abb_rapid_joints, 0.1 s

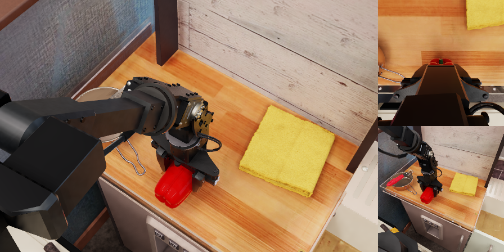R joints 7 5 40 3 43 3, 247 34 48, 2 1 -100, 3 -100 -1, 41. Camera 19 -147 614, 43 33 -84, 60 -80 0
MoveAbsJ [7.5,4.8,40.4,3.2,42.6,3.4], vmax, fine, tool0;
g_MoveTo 41.3;

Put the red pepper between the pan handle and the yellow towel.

MoveAbsJ [8.8,6.0,40.8,3.1,40.9,5.6], vmax, fine, tool0;
g_MoveTo 0.0;
